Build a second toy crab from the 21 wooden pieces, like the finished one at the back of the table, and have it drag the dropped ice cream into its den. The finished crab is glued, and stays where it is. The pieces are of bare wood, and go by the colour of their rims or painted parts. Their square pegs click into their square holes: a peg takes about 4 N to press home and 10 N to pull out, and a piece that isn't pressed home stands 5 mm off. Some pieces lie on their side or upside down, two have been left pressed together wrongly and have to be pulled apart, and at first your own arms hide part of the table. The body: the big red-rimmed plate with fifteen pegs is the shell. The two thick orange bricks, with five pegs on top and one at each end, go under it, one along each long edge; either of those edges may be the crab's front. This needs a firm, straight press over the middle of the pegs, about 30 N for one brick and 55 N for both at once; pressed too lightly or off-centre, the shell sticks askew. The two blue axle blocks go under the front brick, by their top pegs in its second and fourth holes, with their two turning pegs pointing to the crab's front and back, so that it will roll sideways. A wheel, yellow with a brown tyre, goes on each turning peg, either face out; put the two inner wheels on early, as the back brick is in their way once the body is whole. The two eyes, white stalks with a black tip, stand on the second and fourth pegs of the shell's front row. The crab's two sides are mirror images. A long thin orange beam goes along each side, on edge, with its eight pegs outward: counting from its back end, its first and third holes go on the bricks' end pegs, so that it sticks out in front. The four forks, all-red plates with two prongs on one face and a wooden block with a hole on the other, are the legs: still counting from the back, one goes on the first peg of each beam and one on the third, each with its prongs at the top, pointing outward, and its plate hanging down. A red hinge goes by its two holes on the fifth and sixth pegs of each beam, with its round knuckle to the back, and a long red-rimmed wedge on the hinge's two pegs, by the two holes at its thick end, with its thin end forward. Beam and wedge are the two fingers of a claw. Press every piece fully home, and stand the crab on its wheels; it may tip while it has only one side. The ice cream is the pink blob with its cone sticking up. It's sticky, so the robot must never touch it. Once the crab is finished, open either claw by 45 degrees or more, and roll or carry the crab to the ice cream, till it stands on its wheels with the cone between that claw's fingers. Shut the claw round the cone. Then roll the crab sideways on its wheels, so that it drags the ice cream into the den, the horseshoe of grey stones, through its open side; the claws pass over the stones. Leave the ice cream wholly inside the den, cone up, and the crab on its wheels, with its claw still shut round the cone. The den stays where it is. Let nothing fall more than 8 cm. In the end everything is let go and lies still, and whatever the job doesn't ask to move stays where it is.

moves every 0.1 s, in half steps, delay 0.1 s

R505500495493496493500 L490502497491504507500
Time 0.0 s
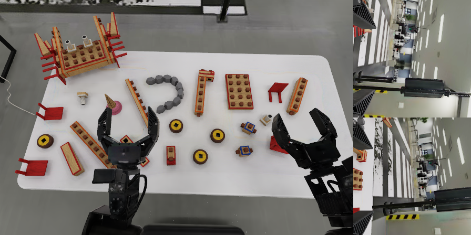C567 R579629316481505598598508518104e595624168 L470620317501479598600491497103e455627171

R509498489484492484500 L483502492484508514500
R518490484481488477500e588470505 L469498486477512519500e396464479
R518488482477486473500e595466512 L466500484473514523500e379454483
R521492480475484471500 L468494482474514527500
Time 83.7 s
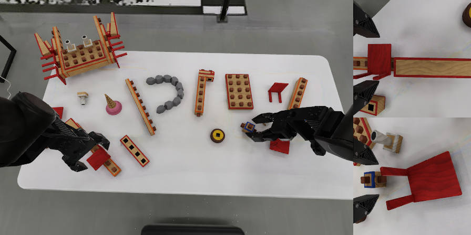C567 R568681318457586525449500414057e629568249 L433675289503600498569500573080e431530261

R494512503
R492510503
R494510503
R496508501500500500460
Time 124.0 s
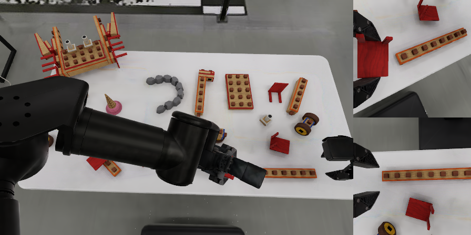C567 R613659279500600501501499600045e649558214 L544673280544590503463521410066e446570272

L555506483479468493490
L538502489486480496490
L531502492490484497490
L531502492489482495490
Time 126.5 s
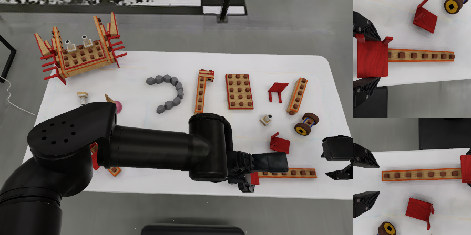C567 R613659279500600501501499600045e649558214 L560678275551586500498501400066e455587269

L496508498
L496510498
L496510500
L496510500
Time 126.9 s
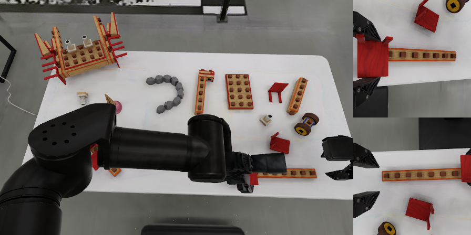C567 R613659279500600501501499600045e649558214 L560679275551586500498501400066e454588269

L498508500
L498508500
L498508500
L498506498
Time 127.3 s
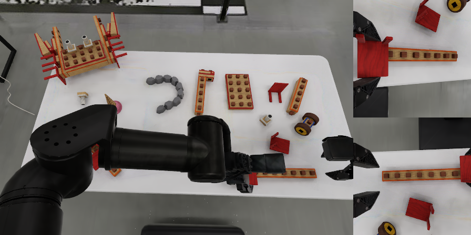C567 R613659279500600501501499600045e649558214 L560680275551586500498501400066e455588268

L498504498
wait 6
L498506500
L498514498498500502490
L493518495
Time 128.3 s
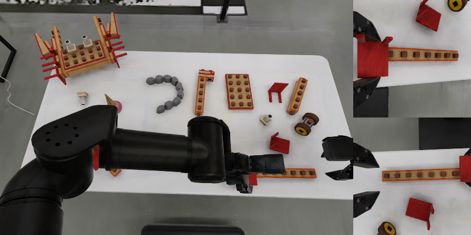C567 R613659279500600501501499600045e649558214 L560681275550586499498501400066e455589268

L489522493498498504490
L489516495
L489514495
L494504497500500502490
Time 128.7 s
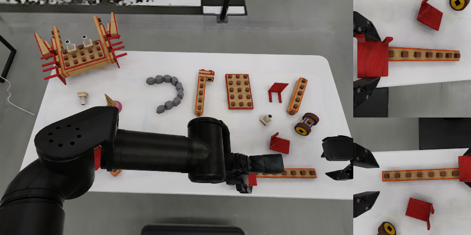C567 R613659279500600501501499600045e649558214 L560682275550586499498500400066e455589268

L502496502500500500490
L500496500500500500515
L500498500500500500515
L500498500500500500513
L500498502500500500506
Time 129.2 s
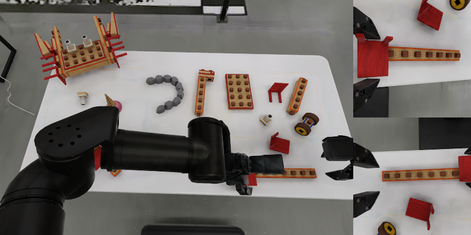C567 R613659279500600501501499600045e649558214 L560682275550587499498500400076e455589268

hold
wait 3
L484468502
L468440502
L479452507
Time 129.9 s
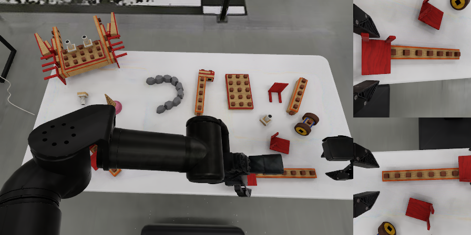C567 R613659279500600501501499600045e649558214 L558679274550587498498499400079e453588268

L496482503
hold
hold
hold
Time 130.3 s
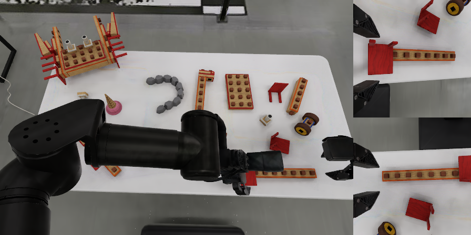C567 R613659279500600501501499600045e649558214 L556675275550586499498500400079e450585269

R495502505500490500505
R488504513500480500505
R484508518500470500511
R481510522500462500509
R481510524500460498511
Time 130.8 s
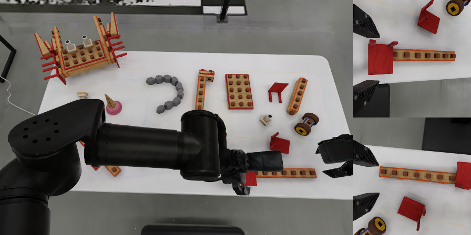C567 R610659282499600501484498599053e649557217 L556675275550586499498500400079e450585269

R479510524498460498508
R479510524498460500505
R481510524500460500500
R481510524500462498500
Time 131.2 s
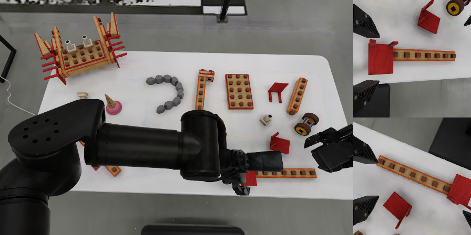C567 R606661287499600501456499590061e646556224 L556675275550587499498500400079e450585269

R479510524500460498500
R479510526500460500500e481506538
R481510526498462500500e481508538
R478510528500462500521
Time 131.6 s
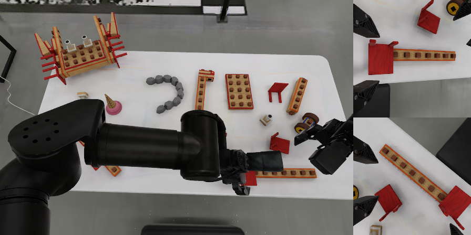C567 R602663292499600501432499573061e643555232 L556675275550587499498500400079e450585269

R476508529500460498521
R478508528500460498519
R476508527500460500509
R479510526500462500505
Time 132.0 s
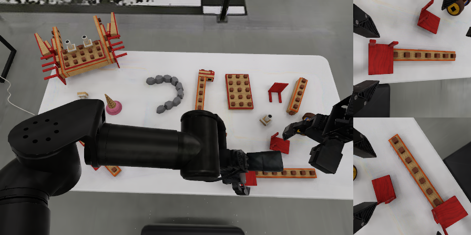C567 R597665297500600500414500551083e637555241 L556675275550587499498500400079e450585269

R481510524500466500500
R486508518500476500500
R493512511500488500500
R497514506
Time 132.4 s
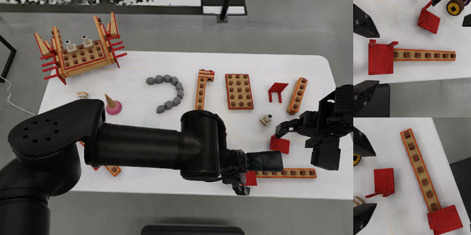C567 R594667301499600500405499532086e632555247 L556675275550587499498500400079e450585269

R498516502
R498514502500498500500
R498516502
R498516502500496500500
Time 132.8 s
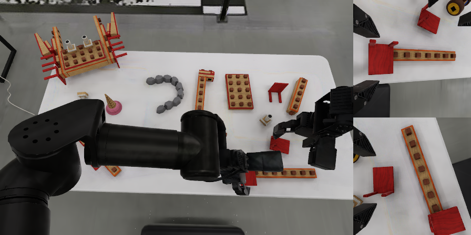C567 R593670301499600500405499530086e631557249 L556675275550587499498500400079e450585269

R498510500
Re502508496
Re504508497
hold
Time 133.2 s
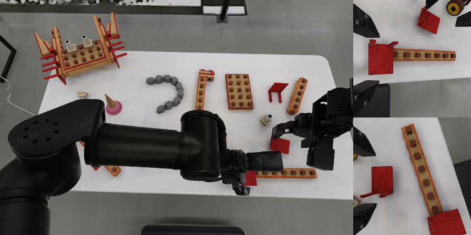C567 R593671301499600500404499529086e630558249 L556675275550587499498500400079e450585269

hold
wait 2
R500524502502500498500
R500544502
R499544496
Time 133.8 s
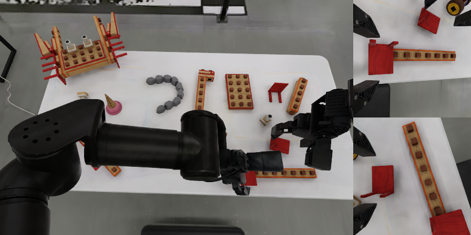C567 R593674302500600501404499529086e630559250 L556675275550587499498500400079e450585269

R502538496
R500532498
R500530496
R500524496
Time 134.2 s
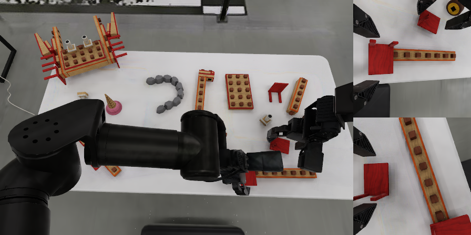C567 R593681302500600501404499529086e628563251 L556675275550587499498500400079e450585269

R502520498
R500518498
R500518498
R500518496
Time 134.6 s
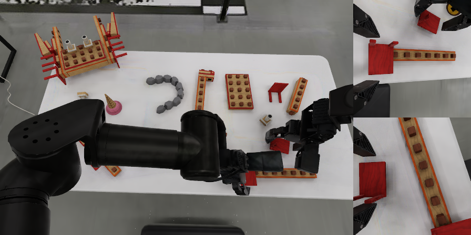C567 R593685302500600501404499529086e626565252 L556675275550587499498500400079e450585269

R500516498
R500510498500500500460
R500504498500500500460
R500502498500500500460
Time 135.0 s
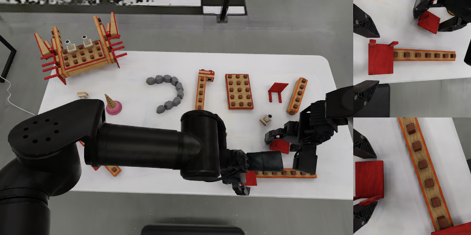C567 R593687302500600501404499529072e626566253 L556675275550587499498500400079e450585269

R500502498498500500460
R500502498498502500460
R500502498500502500460
R500502496
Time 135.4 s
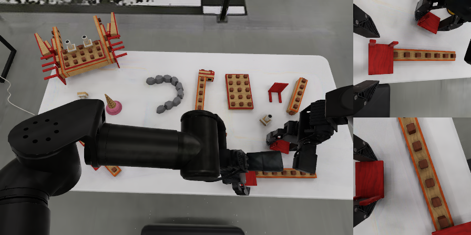C567 R593687302500600501404500529065e625566253 L556675275550587499498500400079e450585269

R500502496
hold
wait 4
R499488494500504500490 L494470501
R495472491500508500490 L490440501
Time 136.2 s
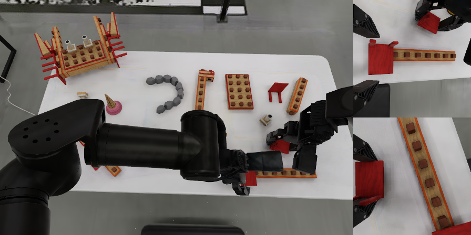C567 R593687302500600501405500530065e626565252 L556674274550587499498500400079e449584269

R492460497500512500490 L493422507
R486464498502518500490 L469448508
R485474494504522502490 L442476511
R483480488502524502490 L426490509
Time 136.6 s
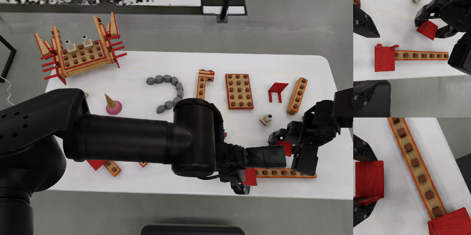C567 R592682299501600500408501540065e630563249 L550663275550586499498500400079e444579269

R489482495502518500490 L451492502
R486482496502516502490 L451494504
R487480492502522502490 L439494502
R485478490502526500490 L425496507
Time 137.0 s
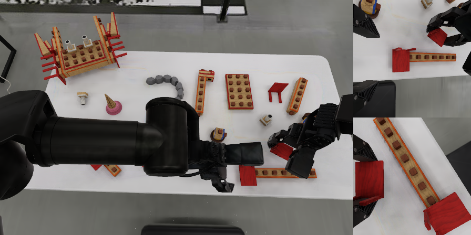C567 R590679295501600500415501553065e633563246 L538662277550586499498500400079e433575266

R487482494502518500490 L451496502e458474483
R485484494504516502490 L449496504e458474479
R487482492502522502490 L437494504
R484480486502524500490 L424496509
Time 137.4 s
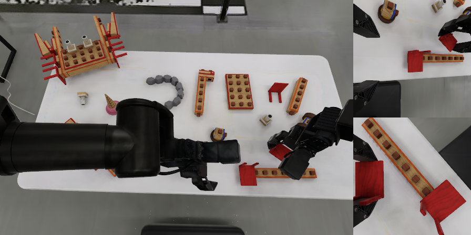C567 R588677292501600500424500565065e635563243 L526661278550586499498500400079e422571261

R489484495502516500490e510506485 L449496504
R487484490502516502490e510508485 L449498504
R489484491502524500490 L439496502
R482482484500526502490 L425496507
